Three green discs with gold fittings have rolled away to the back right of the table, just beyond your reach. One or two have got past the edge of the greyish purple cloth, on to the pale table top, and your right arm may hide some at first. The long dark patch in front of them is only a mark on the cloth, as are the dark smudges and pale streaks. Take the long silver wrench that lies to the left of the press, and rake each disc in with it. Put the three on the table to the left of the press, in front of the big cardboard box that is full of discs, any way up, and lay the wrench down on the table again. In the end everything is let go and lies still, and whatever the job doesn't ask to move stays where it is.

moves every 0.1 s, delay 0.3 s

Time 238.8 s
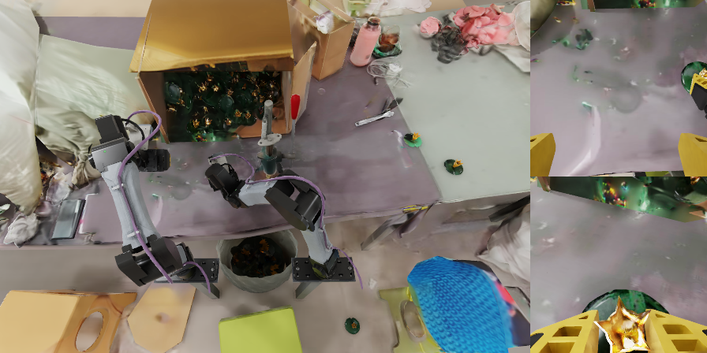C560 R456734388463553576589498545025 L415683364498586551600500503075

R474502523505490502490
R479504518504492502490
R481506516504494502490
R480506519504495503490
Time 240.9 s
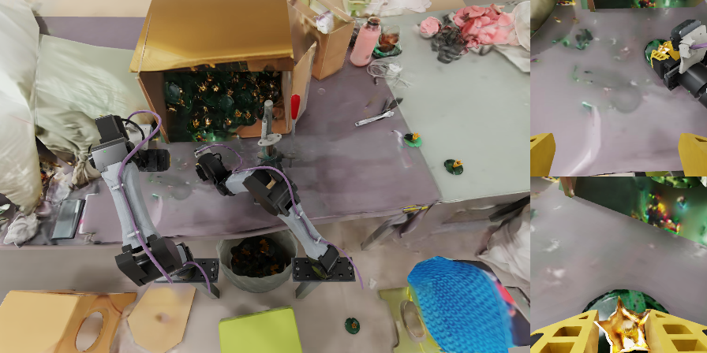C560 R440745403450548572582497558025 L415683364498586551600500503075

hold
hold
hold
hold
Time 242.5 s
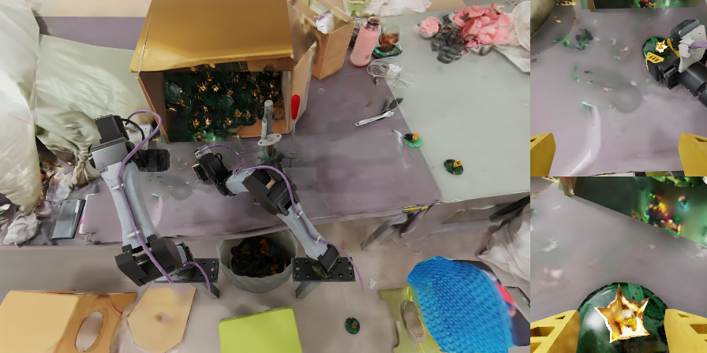C560 R443748401451551571581496559051 L415683364498586551600500503075

R524465462502509503500
R529475462500511502500
R533479464499513502500
R535479466499514502500
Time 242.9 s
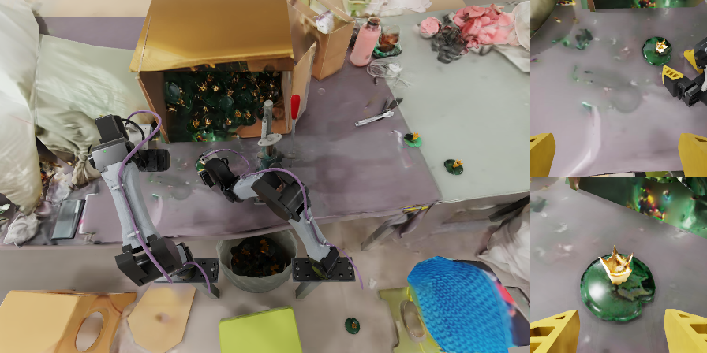C560 R450738389452550572582496557051 L415683364498586551600500503075

R538479466499514502500
R540483465499514501500
R544487464498514499500
R545490465497514498500
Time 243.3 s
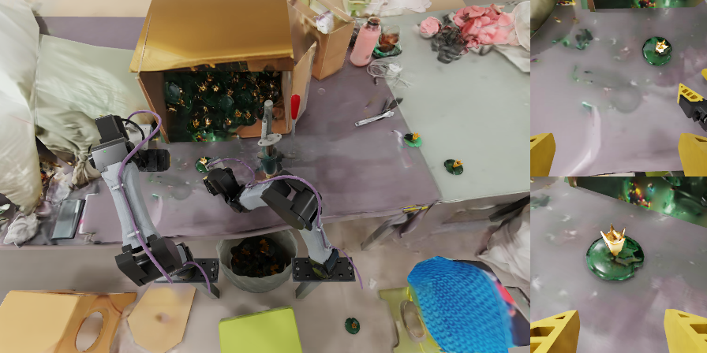C560 R457734380457549575586497551051 L415683364498586551600500503075

R548492466497514498500
R550493467497515498500
R553496468497515497500
R554497469497515496500
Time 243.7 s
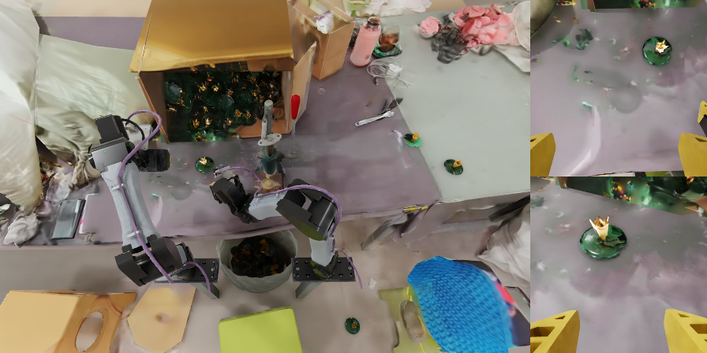C560 R466729371462550578590499544051 L415683364498586551600500503075

R557498471497514496500
R559499473497514496500
R561501476497513495500
R562503478497513495500
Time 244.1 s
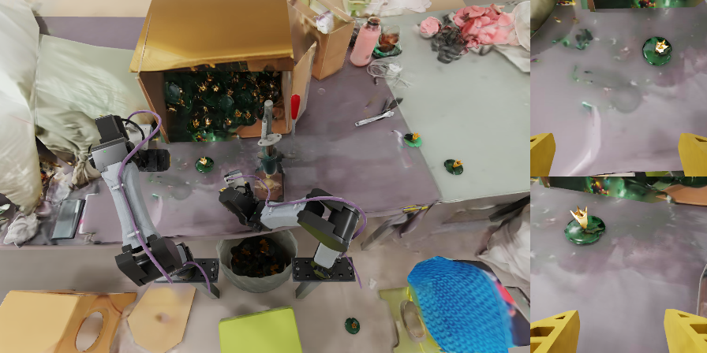C560 R479726362470551581594501534051 L415683364498586551600500503075

R563506483497512494500
R565507486497512494500
R565508492497511493500
R566509497497510493500
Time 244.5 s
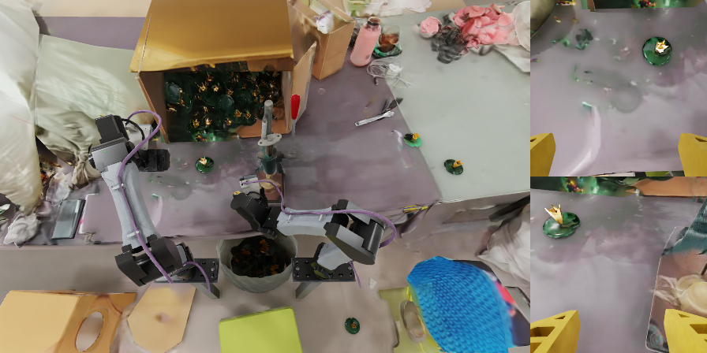C560 R492723357476552582596502527051 L415683364498586551600500503075

R564511499497509493500
R559514499496506493500
R555516499495504493500
R552516499495503493500
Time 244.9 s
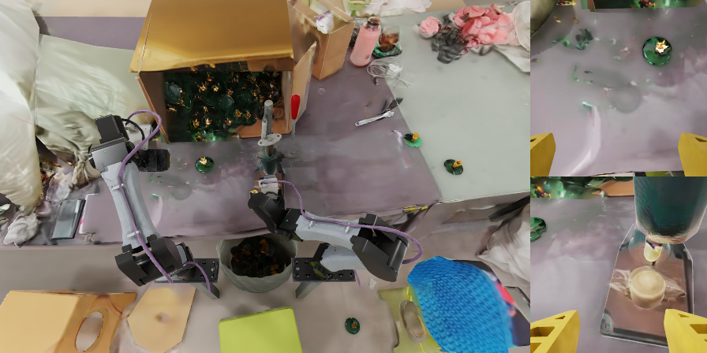C560 R507722359484551585599503517051 L415683364498586551600500503075

R549517499495502493500
R545517499494501494500
R543518500494501494500
R541517500494500495500
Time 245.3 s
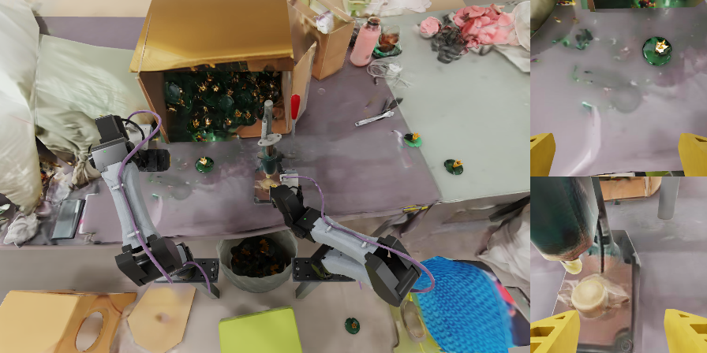C560 R525722365494551586600502506051 L415683364498586551600500503075

R538516501495500496500
R536514503496500498500
R533511505498499499500
R532510507499499499500
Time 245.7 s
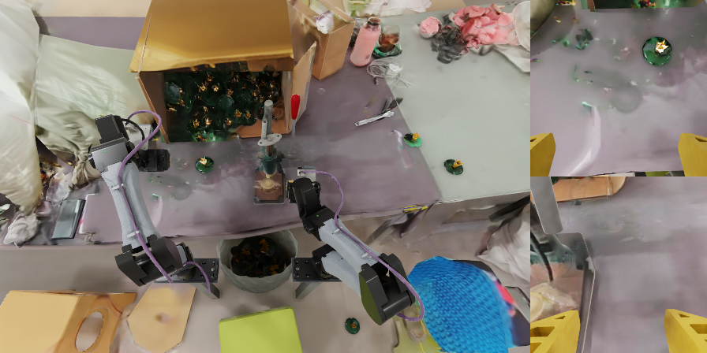C560 R539724368502554584600499499051 L415683364498586551600500503075

R531510509499499499500
R530508511500500500500
R529504513501500500500
R530498517503501500500
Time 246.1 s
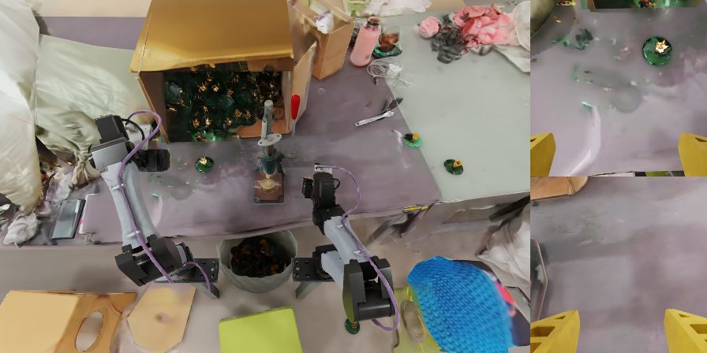C560 R553726372508557582600498492051 L415683364498586551600500503075

R531491521505501499500
R532488523506501499500
R532488523506502499505
R532490523505502499505
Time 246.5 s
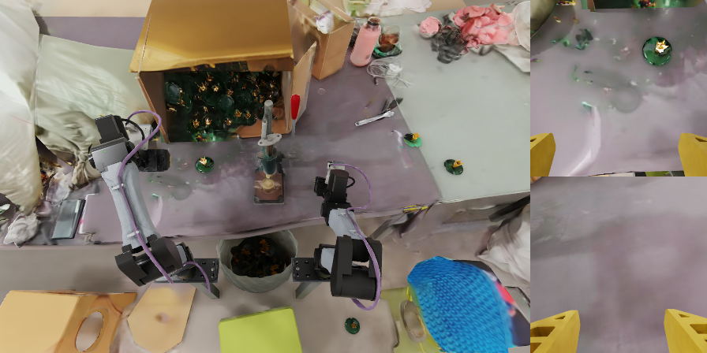C560 R567731377513560579599498485051 L415683364498586551600500503075

R533491522505503499500
R534491522505503499500
R534492521504504499500
R534492521504504499500
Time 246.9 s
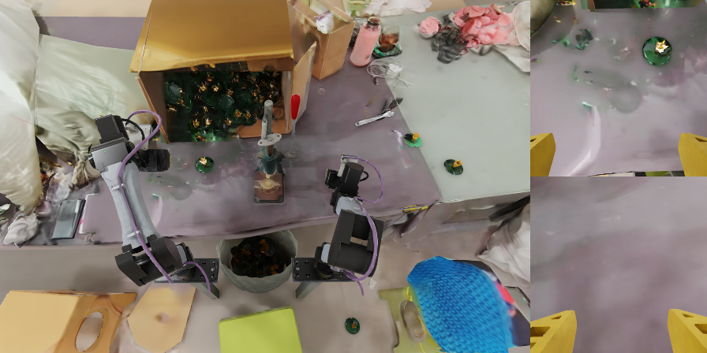C560 R578731383517560578598498480055 L415683364498586551600500503075

R535493521504504499500
R535494520503504499500
R535495519502505499500
R535495519502505499500
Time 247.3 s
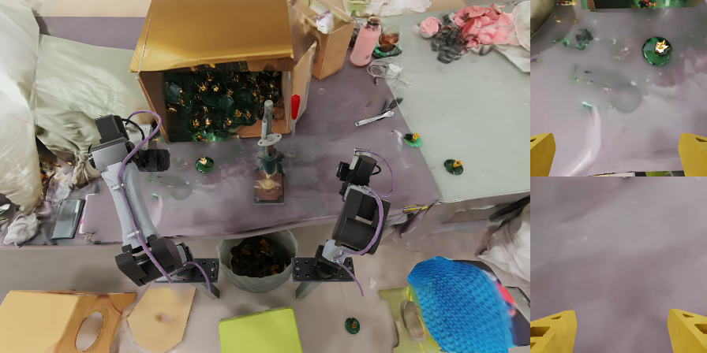C560 R590731390523558578596498473055 L415683364498586551600500503075

R535496519502505499500
R536497518502505499500
R536498517501506499500
R536498517501506500500
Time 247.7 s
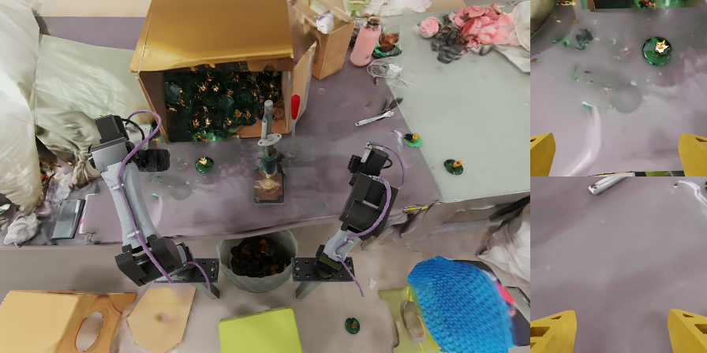C560 R603731397529557577594498466055 L415683364498586551600500503075

R536498517501506500505
R537500516500507500505
R536504514499508501500
R536506512498509502500
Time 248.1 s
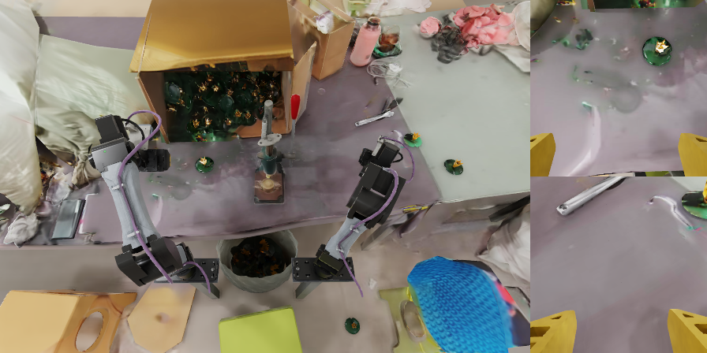C560 R616731405534555576592498461057 L415683364498586551600500503075

R536508511497509503500
R537509509496510504500
R537511508496510505500
R537512508495511505500
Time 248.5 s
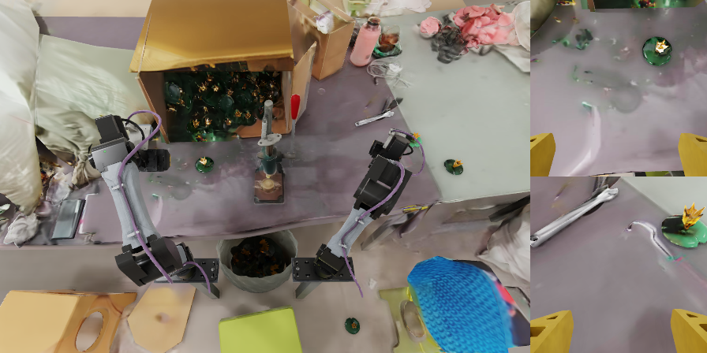C560 R630730414540551576590497456059 L415683364498586551600500503075

R536514508495511505500
R535514507495511506500
R522514501495509506500
R520514499495509506500
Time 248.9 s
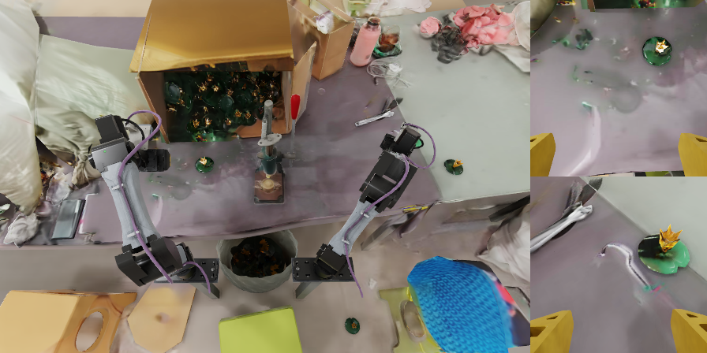C560 R641730420545551574587496450059 L415683364498586551600500503075

R519514499495509506500
R521513501496508505500
R515514497496507506500
R511514495496507506500
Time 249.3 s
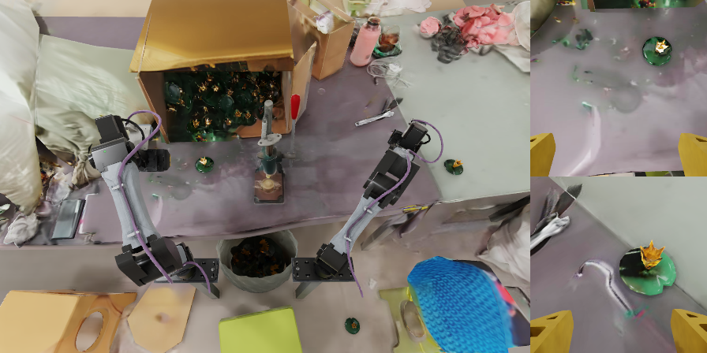C560 R649731424548551571584496446059 L415683364498586551600500503075

R510513495496507506500
R509511497496507505500
R508511496496506505500
R508512495496506505500
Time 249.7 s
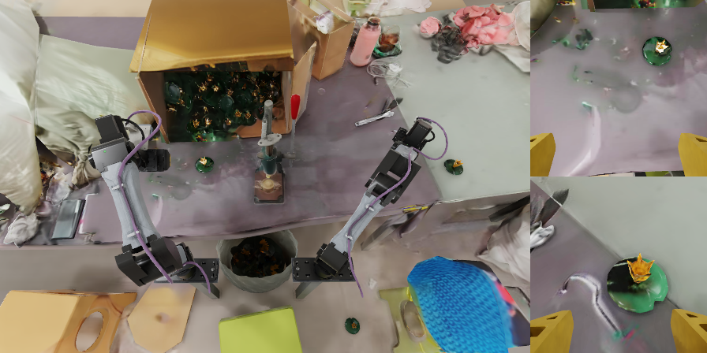C560 R655732426550552569582497443059 L415683364498586551600500503075

R508512495496506505500
R508512495496506505500
R507512494496506505500
R504512493496505505500
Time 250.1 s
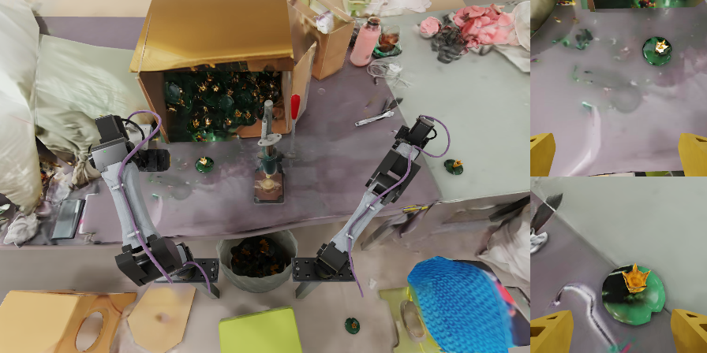C560 R657732428551552569581497442059 L415683364498586551600500503075

R501512492496505505500
R500511491497505505500
R500510492497505505500
R500510492497504505500
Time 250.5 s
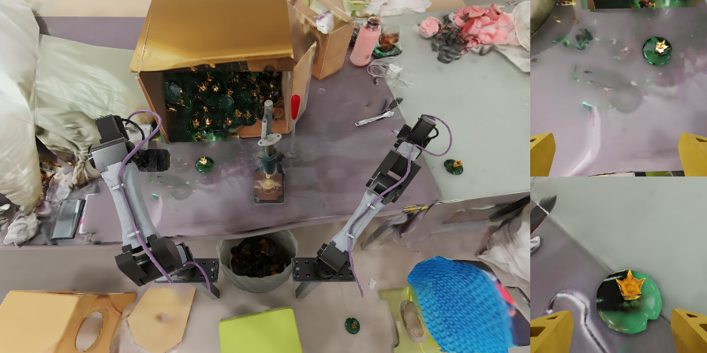C560 R659732428552552568581497441059 L415683364498586551600500503075

R500510492497504504500
R500509493497504504500
R500506495498503503500
R499504497
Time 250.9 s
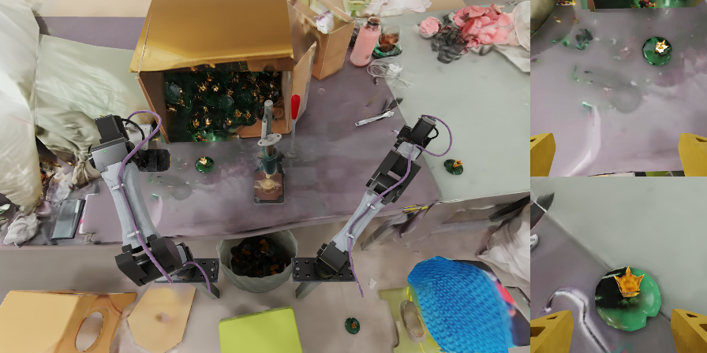C560 R659734427552554566579497439059 L415683364498586551600500503075

hold
hold
hold
hold
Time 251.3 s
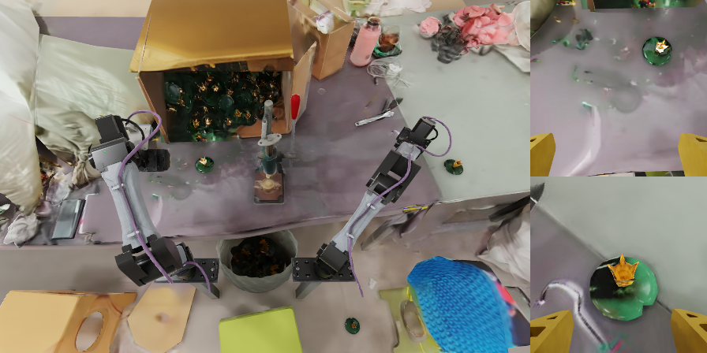C560 R659735426552557564578498437059 L415683364498586551600500503075

R505504506
R510509511
R515515515
R514520513
R511520510
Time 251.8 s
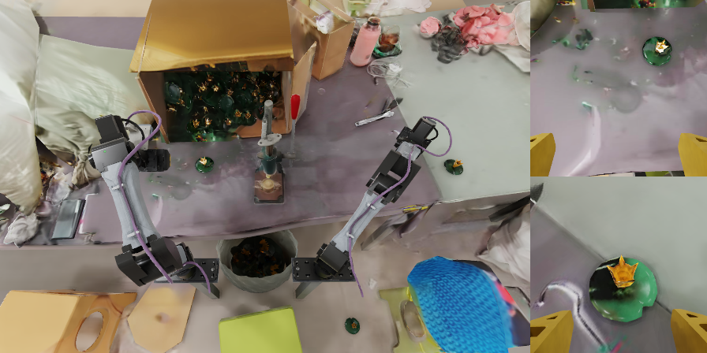C560 R661735428553555564578498437059 L415683364498586551600500503075

R509516508498500501495
R507511508499499500495
R506507507
R504507505
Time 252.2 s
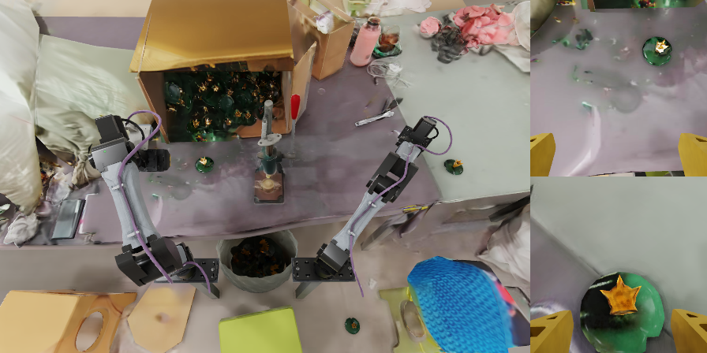C560 R665741433553556564578498437058 L415683364498586551600500503075

R503507504
R503508504
R503508504
R503508504
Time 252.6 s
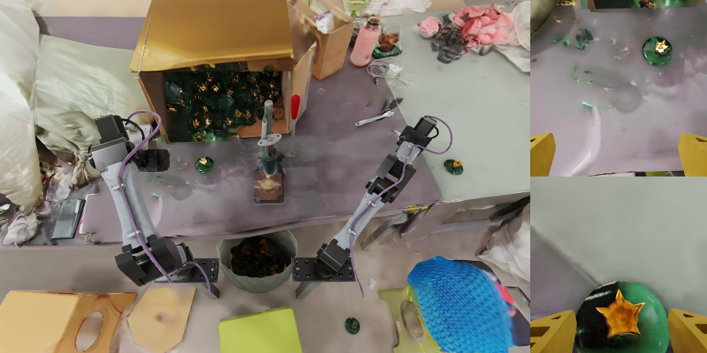C560 R667743435553555564578498437055 L415683364498586551600500503075

R501507502
R500506501
R499504500
R500503500
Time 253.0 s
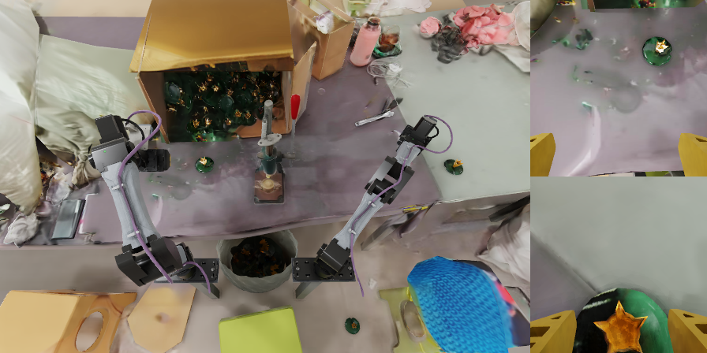C560 R669744437554555564578498437055 L415683364498586551600500503075

R499502500
R499503500
R499503500
R499503500
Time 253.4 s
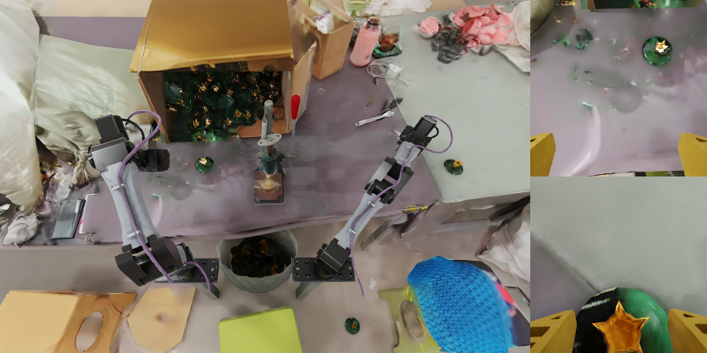C560 R668744436553556564578498437055 L415683364498586551600500503075

R500502500
R499502500
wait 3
R500500500499500500460
R500500500500500500460
R500500500500500500464
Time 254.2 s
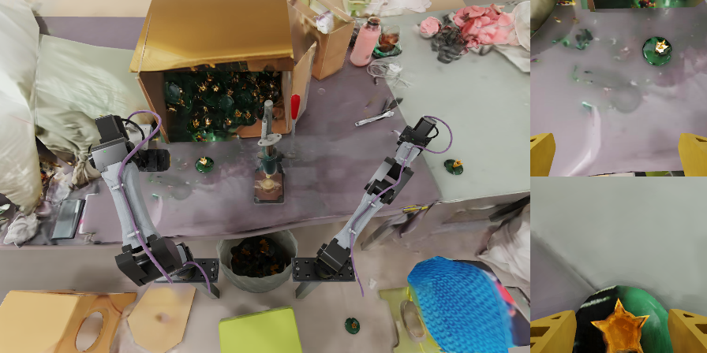C560 R668745436553556564578498437055 L415683364498586551600500503075

R500500500500500500475
R500500500500500500475
R500500500500500500475
hold
